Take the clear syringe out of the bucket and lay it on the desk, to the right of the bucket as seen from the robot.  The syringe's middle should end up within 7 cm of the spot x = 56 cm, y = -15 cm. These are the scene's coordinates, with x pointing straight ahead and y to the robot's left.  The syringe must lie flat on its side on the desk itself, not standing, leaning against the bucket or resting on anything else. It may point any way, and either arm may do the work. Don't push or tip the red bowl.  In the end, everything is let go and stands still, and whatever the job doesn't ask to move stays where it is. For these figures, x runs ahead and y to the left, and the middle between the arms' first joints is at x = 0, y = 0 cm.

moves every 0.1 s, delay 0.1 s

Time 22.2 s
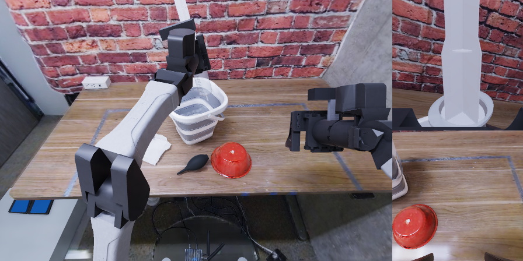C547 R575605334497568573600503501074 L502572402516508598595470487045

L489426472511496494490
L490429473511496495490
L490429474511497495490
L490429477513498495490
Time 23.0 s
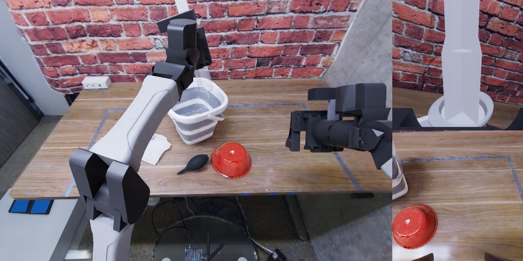C547 R575605334497568573600503501074 L502567398513509599595469490045

L488435478512497494490
L492433468510497494490
L492434468510497495490
L492434470511498495490
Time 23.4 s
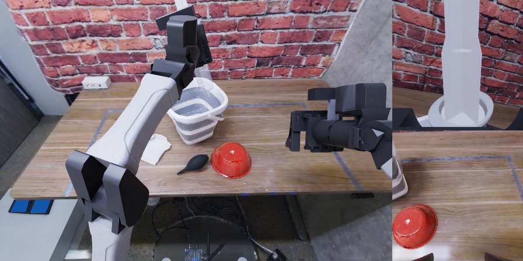C547 R575605334497568573600503501074 L502565397512509599594468492045

L490434475512498495490
L490431468510497494490
L490435470510496494490
R501500500503498501500 L500442460508498494490
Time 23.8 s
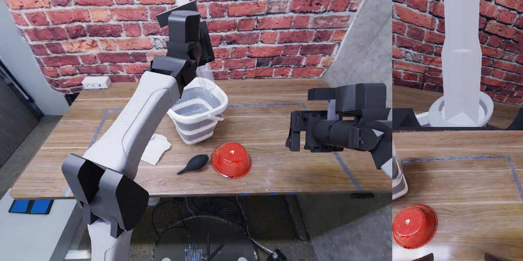C547 R575605334497568573600503501074 L504562393512511599594468492045

R503501500505495501500 L508450453505499494490
R503501500505496501500 L506454458505499495490
R504501501508493501500 L509467461502500494490
R502500502510490501500 L510481466499500494490
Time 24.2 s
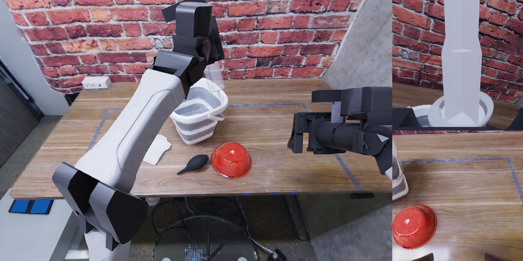C547 R576606334496566575600503502074 L509558385513512598594466491045

R503501502512488501500 L512493467495500495490
R503499502514487500500 L518498468493502494490
R501497503516487499500 L521498469493503492490
R500496503516486498500 L521498472492502490490
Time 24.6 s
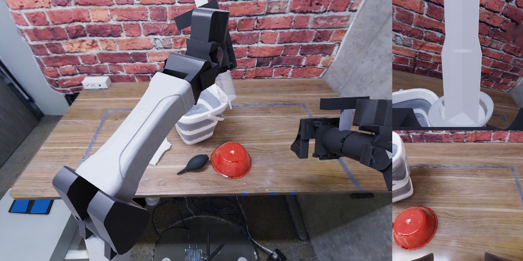C547 R578607333489558581599504511074 L518563377518521596592463491045

R500495502516486497500 L521501477492503490490
R501494502517487496500 L523505481491504490490
R501495501516487496500 L527507485491505490490
R500495500516487495500 L532512491491507490490
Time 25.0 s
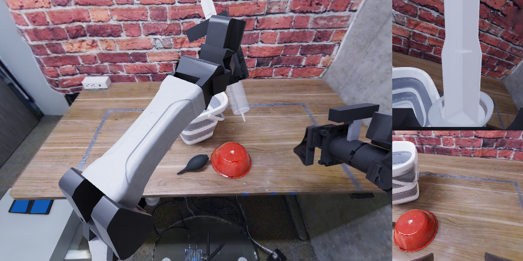C547 R579606332481547586598500521074 L526569371522531592590456493045

R500495499516487494500 L536515493492510491490
R499496498516488493500 L537515494493512491490
R499496497515489493500 L538511496495513490490
R499496498514490494500 L539507497497513488490
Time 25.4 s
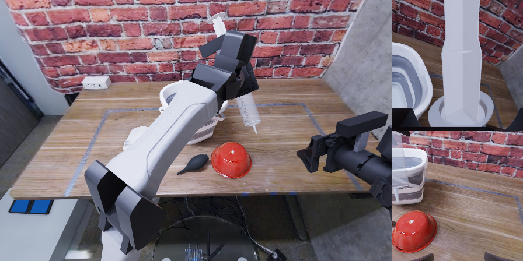C547 R580606330475536590595492530074 L536581369530542586587452493045

R499496498513490494500 L541503499499513487490
R499497499511492494500 L544499500501511486490
R498498499509493495500 L547498502502510484490
R498499498508494495500 L548497502502509483490
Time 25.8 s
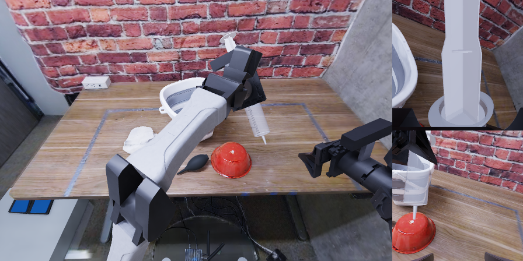C547 R580605329470527591592485535074 L546592368541548578584446490045

R499500499506495497500 L548496500503507483490
R499501499504496498500 L546494499503505483490
R499502500502497498500 L542491498504503484490
R499503500 L534489499504502486490
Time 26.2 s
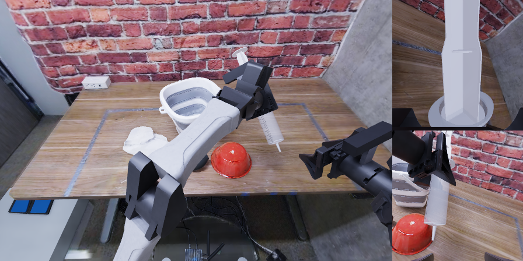C547 R580604329467523592591481537074 L557600367548548573579439488045

R500504500 L526492498504501488490
R500504500 L520492499504500490490
R500504500 L517492499504500491490
R500504500 L515485499505500491490
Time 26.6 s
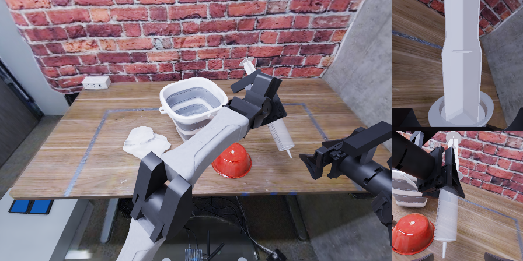C547 R580604329467523592590480538074 L565604364552547572575435489045

R500504500 L514481501506500490490
R500504500 L511481501506500491490
R501504500 L509480501507500492490
R501502500 L508478500507500492490
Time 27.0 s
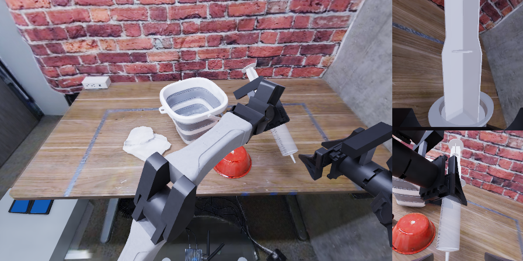C547 R580604329466523591590479539074 L568609362553548570573433490045

L508475499508499492490
L507470499508499492490
L505463502509499492490
L504457505509499491490
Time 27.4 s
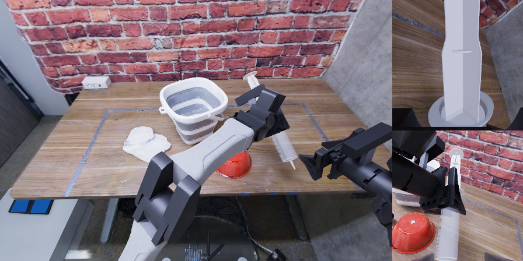C547 R580604329466523591590479539074 L570615360553550569574434491045

L502455507510498491490
L501456507510498491490
L501456507510498491490
L501457507509498491490
L500458506509498492490
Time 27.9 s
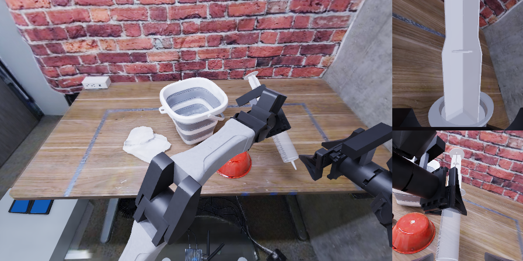C547 R580604329466523591590479539074 L570614360554549569574433490045

L500458506509498492490
L500458506509498492490
L500458506509498492490
L500458506509498492490
L500458506509498492490
L500460505508498492490
L499463504507499493490
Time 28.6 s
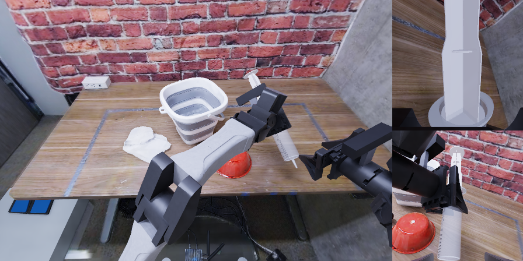C547 R580604329466523591590479539074 L571613361554547570573432490045

L499469502506499495490
L499479501504500497490
L499486501502500498490
L499489501
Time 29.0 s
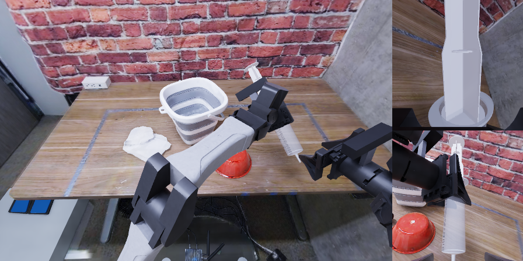C547 R580604329466523591590479539074 L571607361555541572570430487045

L499489500
L499489500
L499489500
L499489501
L499489501
L499489501
L499489500
R491503511500501501500 L499489500
R483506522 L499489500
R481508531 L499490501
R486506533500504502500 L499489501
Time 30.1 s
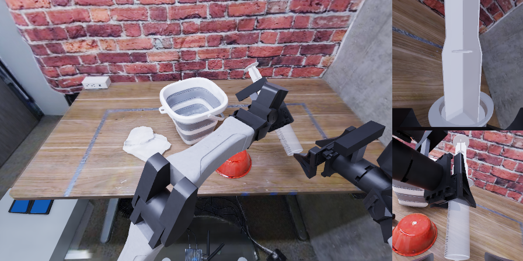C547 R576606332463524590588479542074 L571607361555541572570430487045

R495500531501506502500 L499490500
R498494527503506502500 L499489500
R499488522504506501500 L499490500
R499483520505505501500 L499489500
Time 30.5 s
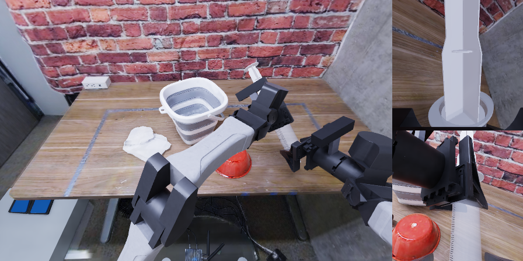C547 R572613340463527589588482543074 L571607361555541572570430487045

R498482519506504501500 L499490500
R499481519505504501500 L499490500
R498481518505504501500 L499490500
R498481517505504501500 L499490500
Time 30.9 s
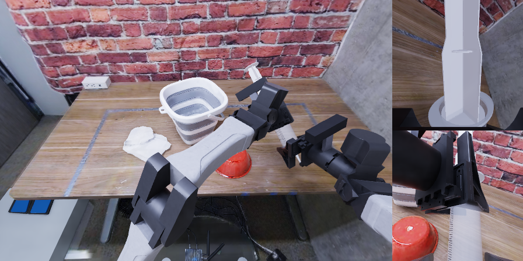C547 R572614343464527589589481542074 L571607361555541572570430487045

R498481517505503501500 L499490500
R498483516504503501500 L499490501
R499482513504503501500 L499491501
R499481510504503502500 L499494501
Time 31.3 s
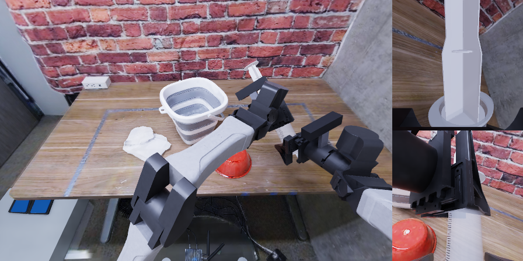C547 R571614346464527590589480541074 L571605361555541573570429487045

R500481508504503502500 L500496501
R500481508504503502500 L500496500
R500482508504503501500 L500496500
R500482508504503501500 L500496501
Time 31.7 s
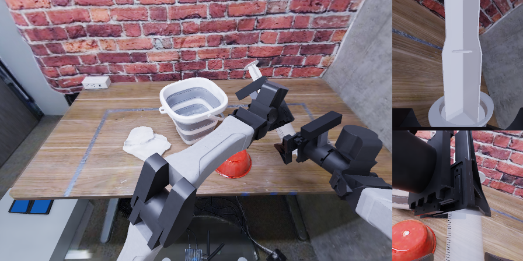C547 R571614347464526590589480541074 L571605361555540573569429486045

R500483508503503501500 L500496501
R500483507503502501500 L500497501
R500483507503502501500 L500497501
R499484507503502502500 L500497501
R499484507503502502500 L500497501
R499484507503502501500 L500497501
R500484507503502501500 L500497501
R500484507503502501500 L501497500
R499484507503502501500 L501497500
R499484507503502501500 L501497500
R500484507503502501500 L501497500
R500484507503502501500 L500498500
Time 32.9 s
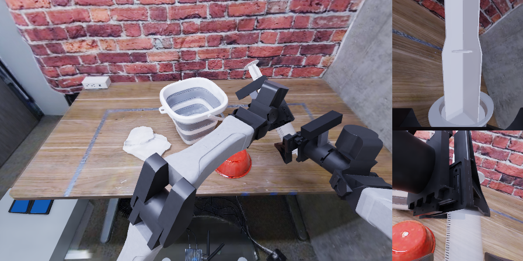C547 R571614347465526590589480540074 L571605361555540573569429486045

R500484507503502501500
R499484507503502501500
R499484507503502501500
R499486506502502502500
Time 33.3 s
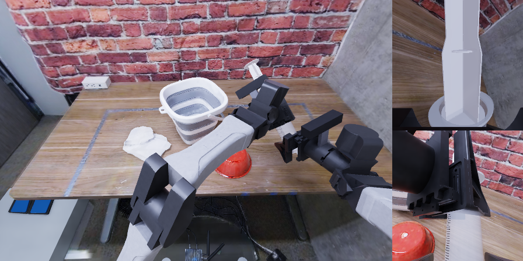C547 R571612347465525590589480540074 L571604361556540573569429486045

R500490504501502502500
R500491504
R500491504
R500492504
